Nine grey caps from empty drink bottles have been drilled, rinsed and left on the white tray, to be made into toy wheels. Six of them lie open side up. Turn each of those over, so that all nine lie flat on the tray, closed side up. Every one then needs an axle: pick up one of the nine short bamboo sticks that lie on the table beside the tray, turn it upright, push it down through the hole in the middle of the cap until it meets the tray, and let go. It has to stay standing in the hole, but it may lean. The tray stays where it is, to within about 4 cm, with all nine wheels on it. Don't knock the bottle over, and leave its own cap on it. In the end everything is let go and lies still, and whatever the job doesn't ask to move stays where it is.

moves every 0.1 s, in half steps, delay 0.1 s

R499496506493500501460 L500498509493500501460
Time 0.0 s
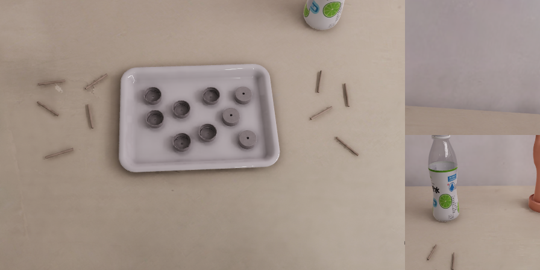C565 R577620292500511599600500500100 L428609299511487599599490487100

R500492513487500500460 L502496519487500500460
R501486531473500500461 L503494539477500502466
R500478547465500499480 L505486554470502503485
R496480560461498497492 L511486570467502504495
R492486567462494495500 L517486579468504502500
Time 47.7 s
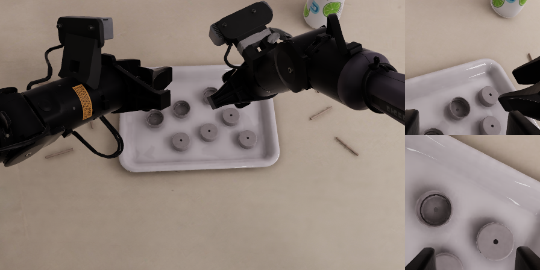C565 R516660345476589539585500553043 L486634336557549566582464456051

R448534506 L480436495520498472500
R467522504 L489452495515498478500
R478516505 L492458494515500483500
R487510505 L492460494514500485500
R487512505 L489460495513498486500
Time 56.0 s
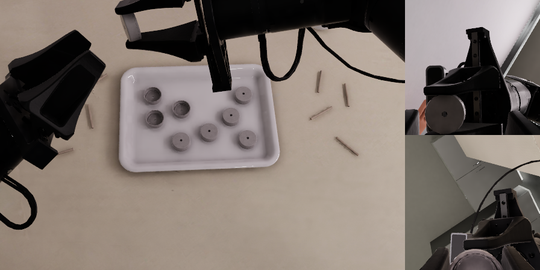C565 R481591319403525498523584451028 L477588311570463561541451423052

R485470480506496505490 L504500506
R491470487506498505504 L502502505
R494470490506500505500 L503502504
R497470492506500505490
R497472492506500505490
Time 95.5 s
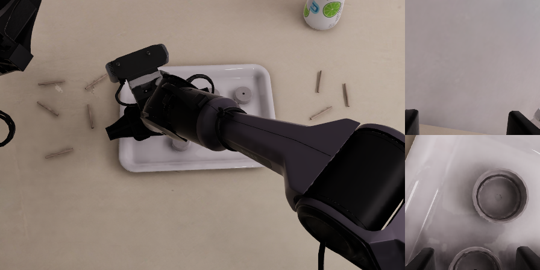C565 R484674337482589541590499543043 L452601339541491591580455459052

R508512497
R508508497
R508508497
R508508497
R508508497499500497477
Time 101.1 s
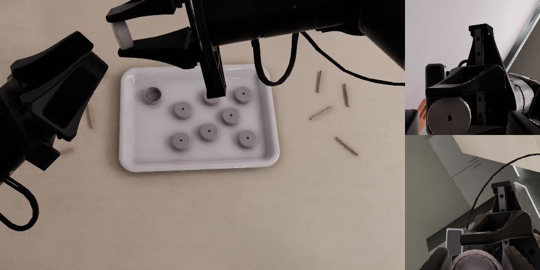C565 R480590316403525496524584451028 L478588311570463561541451423052

R495478496505500504490 L502502505
R499488497 L501502503
R500496500
hold
hold
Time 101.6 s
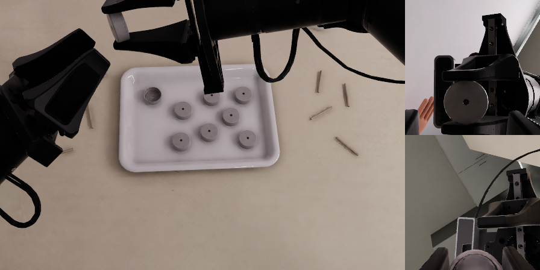C565 R479587316403523497522585452028 L478588312570464562541450424052

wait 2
L511490510501500498495
L524482518501498498495
L529482523501498498493
L525486523500498500495
L516494517
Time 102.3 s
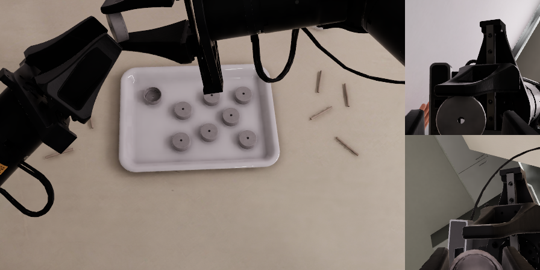C565 R479587316403523497522585453028 L482585315569463562541451424044

L511498510
L507500503
L504500502
hold
hold
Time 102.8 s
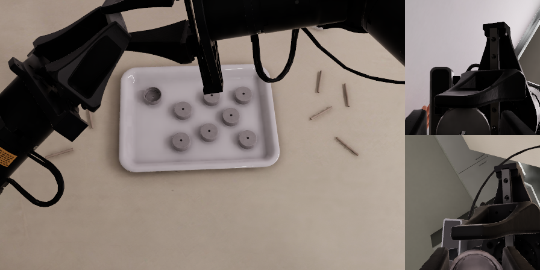C565 R479587316403523497522585453028 L483584316569463562542451424043

L502502501500500500478
L502502501500500500478
L501500498500500500488
L500500500500500500493
L500500500500500500493
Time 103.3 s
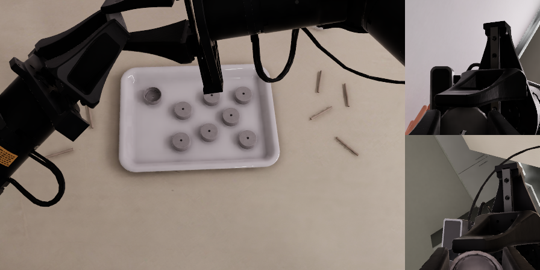C565 R479587316403523497522585453028 L483585316569463562542451424029

L500500500500500500493
R500500500500500500516
R500500500500500500516
R500500500500500500511
hold
hold
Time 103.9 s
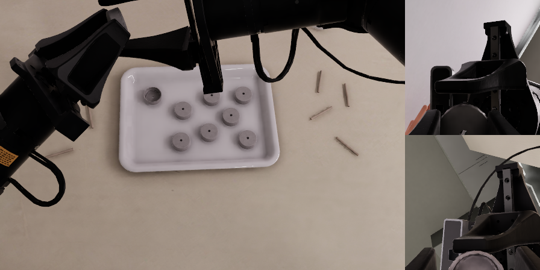C565 R479587316403523497522585453043 L483585316569463562542451424029

hold
R514502513503502499500
R529506527503504499500
R542530538508508488500 L486510491499500502490
R548554539512508479500 L476520482
R538556527512506479500 L474522481496500503490
R531574519515504474500 L478538494492496512490
R528584516518502467500 L484552510488492521490
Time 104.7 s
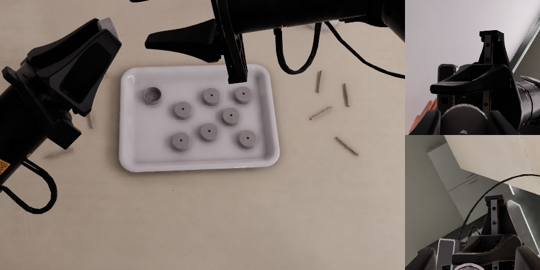C565 R486593321405531502527587458043 L481587315569465563543450425029

R523570513516502472500 L489552515486492520490
R525572512516502470500 L501556529483492525490
R526578510519500469500 L512558545483490532490
R523568507516500472500 L512548544486490529490
R526570506519496469500 L514552549485490531490
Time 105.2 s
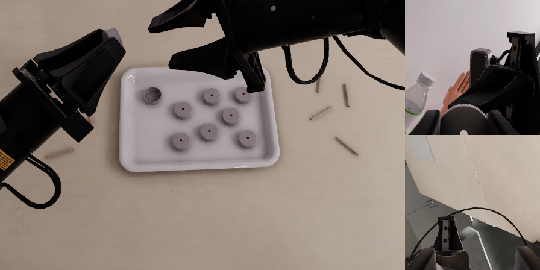C565 R491608324413549508545584469043 L481598322570485570557451434029

R531572506521496466500 L517556552482490533490
R527560504517496473500 L513546542485492526490
R531564504520494472500 L513552542484494530490
R536568504522492468500 L514560544482494533490
R530554503517494473500 L512546535485494526490
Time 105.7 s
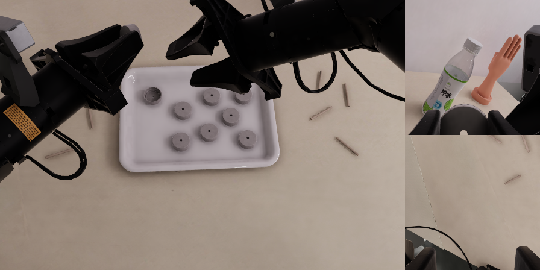C565 R497620325423563512560578482043 L483609331566508575570457443029

R533556505521492470500 L512554530484496530490
R538560505523490467500 L513560533480496533490
R544566506527486462500 L511572536477496538490
R548568505528484460500 L510578534476496542490
R550564506530482461500 L508578526473498543490
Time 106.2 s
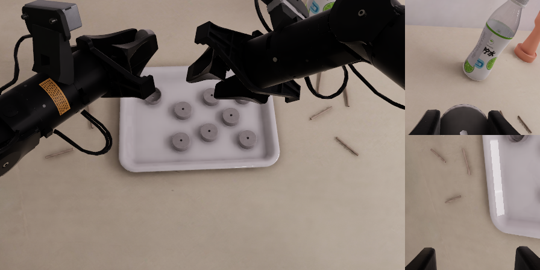C565 R503630326435574516575566496043 L486621338560530574579466449029

R550560506529480463500 L508578521473500543490
R550556506529480463500 L504576515471502542490
R549552508529478463500 L502576510471502542490
R549548508529476463500 L499572502472504540490
R548544507529474463500 L499570497471506542490
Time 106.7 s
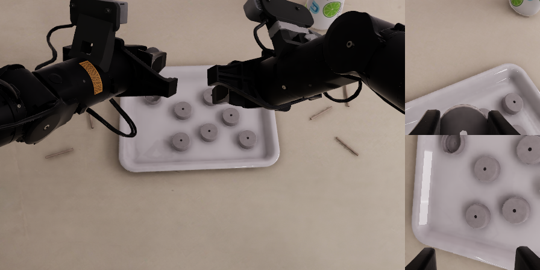C565 R514641327453585524588543521043 L487638341546563563587482455029

R546540506528474465500 L498568490471508542490
R543536507528472465500 L496564485470508539490
R540532508525472466500 L494566480468510538490
R540530508525470466500 L493566477469510536490
R528520507518480477500 L493544481477508525490
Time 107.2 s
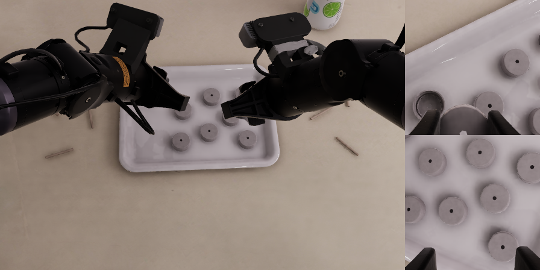C565 R522647328466589530589520542043 L486651339530583547588495452029

R521516503515484483500 L495540487486506515490
R514510502511488487500 L495536491491504509490
R513510502510488489500 L499536493494502508490
R513510502508490488500 L498532495495502506490
R511508501507492490500 L498528495495502506490
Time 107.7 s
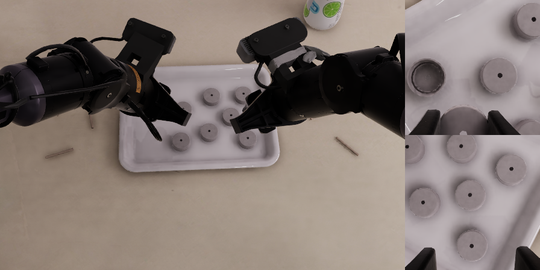C565 R525650329471590534585507553043 L486660336523590537586499449029

R508506502505494494500 L497518496
R508506502504496495500 L498514499
R506506501504496495500 L498512499
R506506501505496494500 L500514500
R507506499505494494500 L500516500
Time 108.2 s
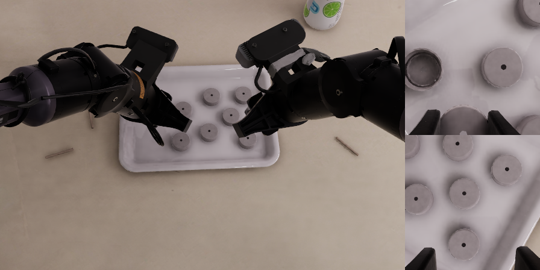C565 R526650329473590535583504555043 L485664336521591535586500449029

R509506500505496494500 L498516499
R506506501 L496514498
R504506500 L497510496
R504504500 L497506496
R504504500 L497504496
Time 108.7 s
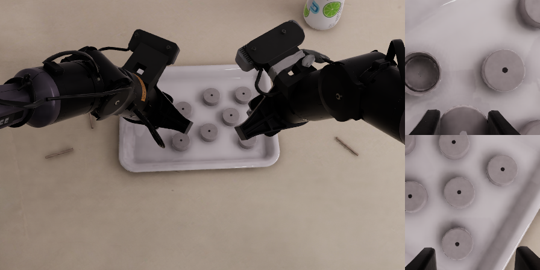C565 R526650329474589536582501557043 L486665336522591536586500448029

R504504500 L495504496
R503504499 L495504496
L496504498
hold
hold
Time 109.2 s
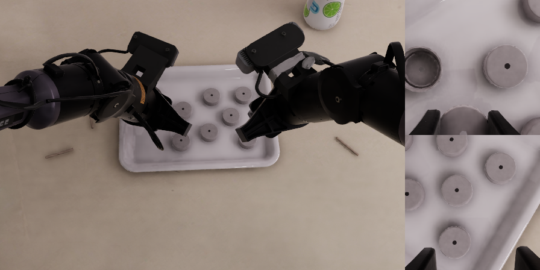C565 R527651329475589537582500557043 L485666336521591536586500448029

hold
L497514501
L495528502
L496538503
L495540502
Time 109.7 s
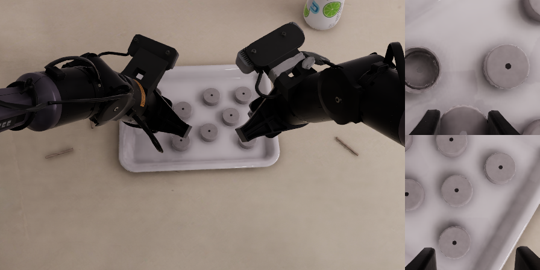C565 R527651329475589537582500557043 L485669336522591536585500448029

L496532505
L496524505
L496514505
L494510504
L494506504
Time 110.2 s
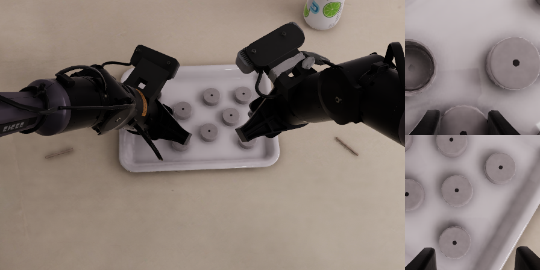C565 R527651329475589537582500557043 L486673336522591536585500448029

L494506504
L493506501500498500514
L493506501500498500508
L495506502
L496502503
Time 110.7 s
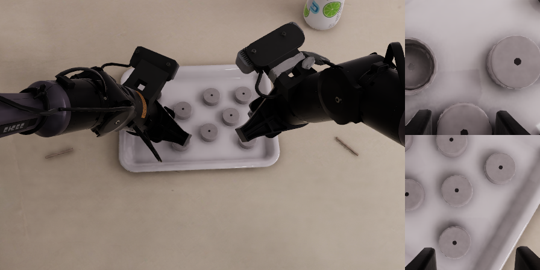C565 R527651329475589537582500557043 L485674335522591536585500448036

hold
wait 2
L501482503
L501466503
L498438508504498497500
L496414513508494493500
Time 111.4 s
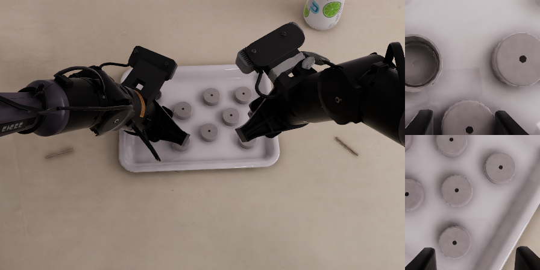C565 R527651329475589537582500557043 L484672336521591536585500448036

L497416516509494491500
L486418524514490485500
L477420533519486478500
L478436527518486480500
L475440528523484475500
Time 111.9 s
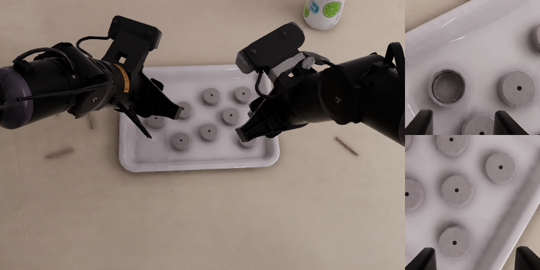C565 R527651329475589537582500557043 L481656341527584547589497455036

L468440529526482473500
R486500511499498502500 L463428531531482468516
R471500519 L458420531534482465516
R446502534499494502500 L462420524532484465509
R432506541498494499500 L463422518532486466500
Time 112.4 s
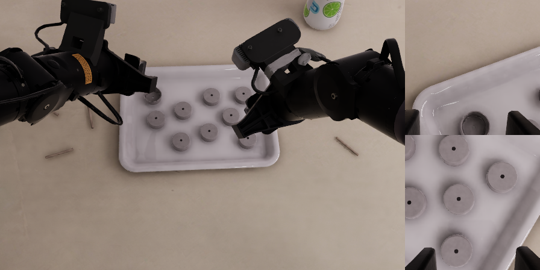C565 R523650332473589538581500559043 L474644347535567565593485465051

R440510533496494498500 L472438511526490475500
R439514531495494497500 L472440507525490476500
R434518531495494497500 L471438504524490474500
R436518531495494497500 L471438501523490475500
R432522527496494498500 L470434497524492474500
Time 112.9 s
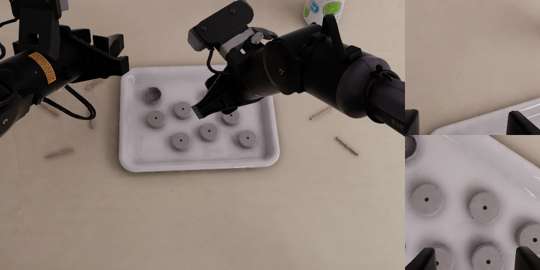C565 R509652340471589536578500562043 L467633349540549578592474469052

R428526525496494498500 L470432492526494475500
R432526523496494498500 L471438491526494475500
R431528520497494496500 L472436484527494475500
R428532516497494496500 L470432479528494474500
R433532515497496496500 L472434480526496475500
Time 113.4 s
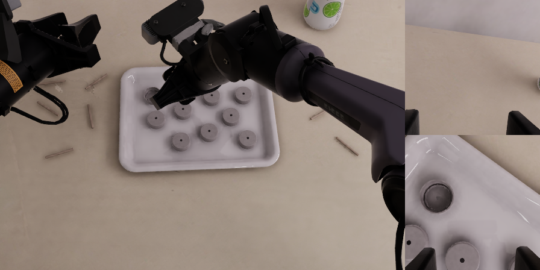C565 R493656345469589535575500566043 L461622347542529586588466468052

R445540509 L470430475526496473500
R457544506 L470434470527498475500
R469544505497498496500 L474438467526498477500
R482532505 L484458479519500484500
R492524503 L489464481515500487500
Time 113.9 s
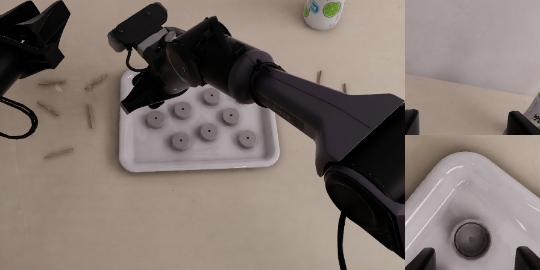C565 R484664346470590533574500567043 L456611343543508590583457465052

R498518504 L490468480514500489500
R498518504 L489468477514500489500
R498518504 L490470480513500491500
R498518504 L492474485511500492500
R499516502 L494480488507500495500
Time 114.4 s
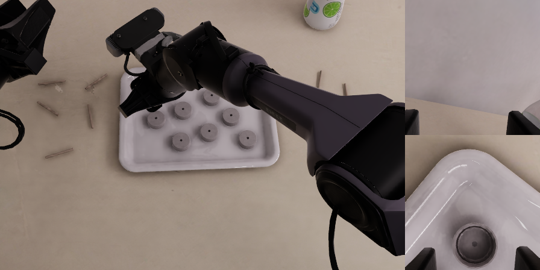C565 R484666346470590533574500567043 L454606339543498590580454461052

R500514500 L494482488507500495500
R500512500 L495482487507502495500
R502510501 L494480484510502494500
R502510501 L495482487509502495500
R502510501 L498486490506500496500
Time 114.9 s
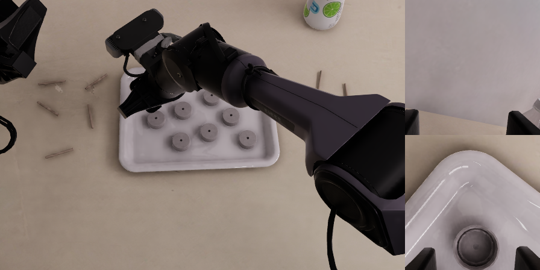C565 R484667346470589533574500567043 L453604337543494590578452459052

R502510501 L498488495
R502506501 L500492496
L499492497
L499494497
L499494497
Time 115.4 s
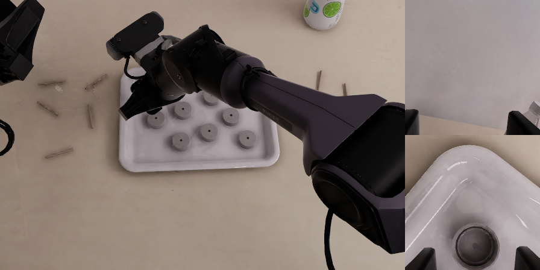C565 R484668346471590533574500567043 L452603337543492590578452459052

L499494497
hold
hold
hold
hold
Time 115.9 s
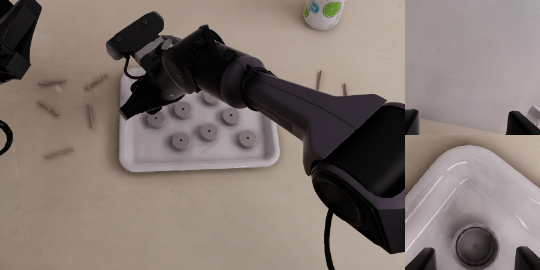C565 R484668346471590533574500567043 L452602337543491590578452459052

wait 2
R494506508
R486512515
R489516515
R494516508
R497520501
R496524503
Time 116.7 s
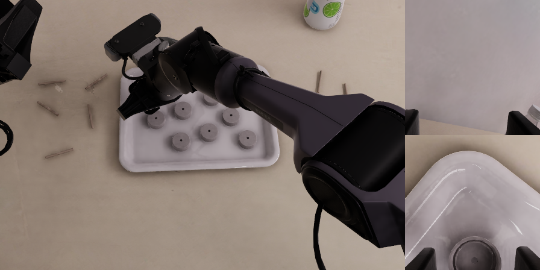C565 R483671347471590532574500567043 L452602337543491590578452459052

R496522503
R497522501
R498518499
R499514497
R499510497
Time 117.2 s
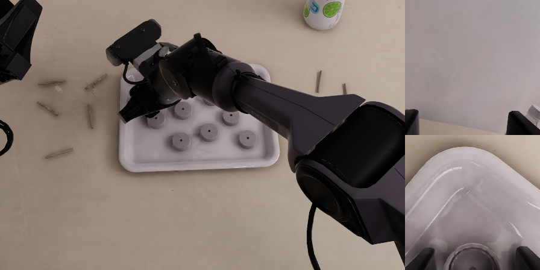C565 R482675348470589533574499567043 L452602337543491590578452459052

R500510496
R500508496
R501508494
R501510494496500498478
R500508496496500498478
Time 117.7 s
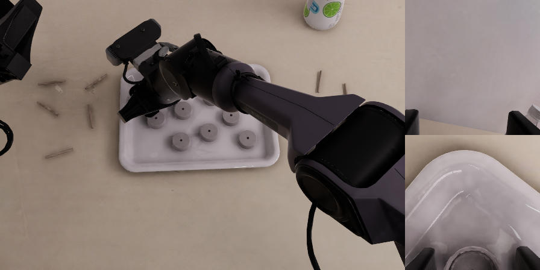C565 R482675348470589534574499567034 L452602337543491590578452459052

R502508496496500498488
R502508496496500498493
R502506496498500499493
R504506497498500499493
R504492497498500499504
R502476496498500499490
R505448494492504503490
R506420492489510508504
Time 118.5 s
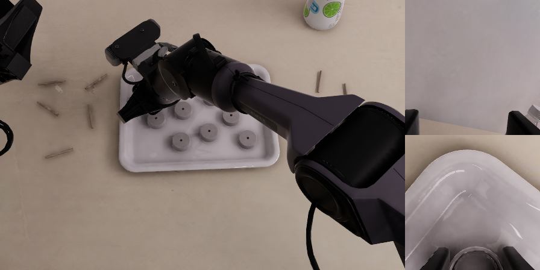C565 R483675347471590532574500567028 L452602337543492590578452459052

R504420495493510510500
R501410498490518520500
R501412494485524526500
R502416486479530530500
R504420482476530531500
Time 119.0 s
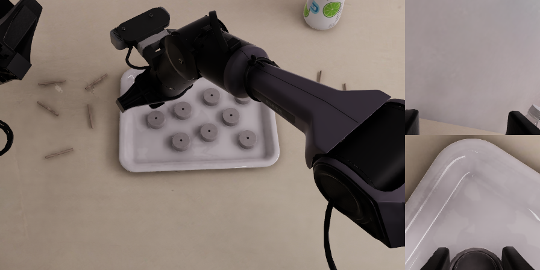C565 R484664344467591524581514557028 L452602337543492590578452459052

R503424479475530530500
R502426477474530532500
R502422477474530532500
R500418476474528532500
R499416475473526534500
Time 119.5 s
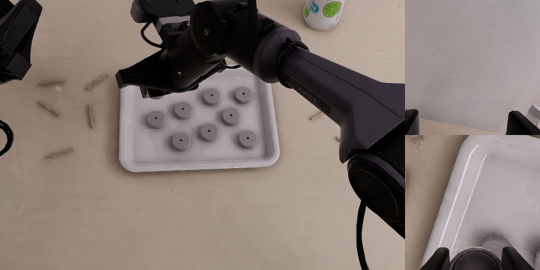C565 R484654338455588514586538534028 L452602337543492590578452459052

R499414475473526534490
R497410474473526534490
R497408474473524534504
R497404474474524536500
R497402474474522536500
